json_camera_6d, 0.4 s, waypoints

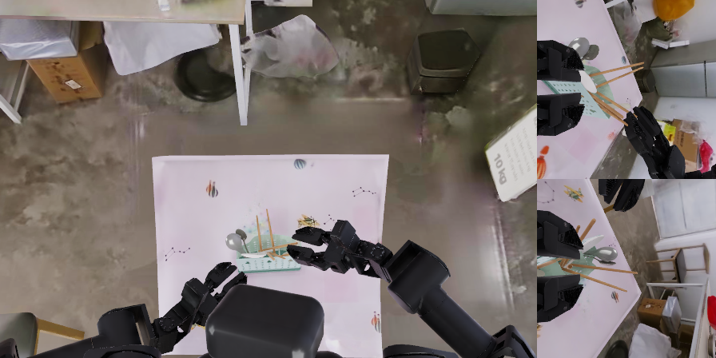R 67 165 1173, -78 -10 62, 45 -78 44, 21. L -82 239 1146, 58 -40 71, 76 57 -30, 15. Camera 1359, -1 -44 -90
{"right": {"position": [0.067, 0.165, 1.173], "rotation": [-0.438, -0.616, -0.655, 0.445, -0.782, 0.437], "gripper": 0.021}, "left": {"position": [-0.082, 0.239, 1.146], "rotation": [0.289, -0.716, -0.635, 0.765, 0.572, -0.296], "gripper": 0.015}}

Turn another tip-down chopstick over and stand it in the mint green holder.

{"right": {"position": [0.064, 0.165, 1.177], "rotation": [-0.439, -0.617, -0.653, 0.449, -0.780, 0.436], "gripper": 0.000}, "left": {"position": [-0.082, 0.239, 1.146], "rotation": [0.291, -0.716, -0.634, 0.764, 0.573, -0.296], "gripper": 0.016}}
